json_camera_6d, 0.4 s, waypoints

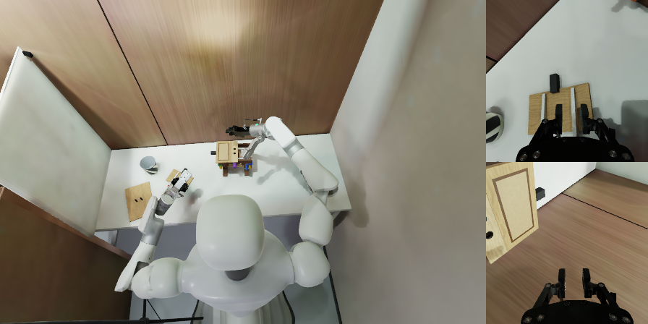R -63 -146 1267, -80 -1 60, -56 -32 -76, 22. L -320 100 1372, 14 -36 92, 79 60 12, 22. Camera 1298, -3 -52 -85
{"right": {"position": [-0.063, -0.146, 1.267], "rotation": [-0.204, 0.946, -0.252, -0.565, -0.324, -0.759], "gripper": 0.022}, "left": {"position": [-0.320, 0.100, 1.372], "rotation": [0.597, -0.712, -0.371, 0.791, 0.600, 0.120], "gripper": 0.022}}

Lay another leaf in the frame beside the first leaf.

{"right": {"position": [-0.063, -0.146, 1.267], "rotation": [-0.204, 0.946, -0.252, -0.565, -0.324, -0.759], "gripper": 0.023}, "left": {"position": [-0.424, 0.131, 1.403], "rotation": [0.296, -0.915, -0.274, 0.897, 0.365, -0.248], "gripper": 0.023}}
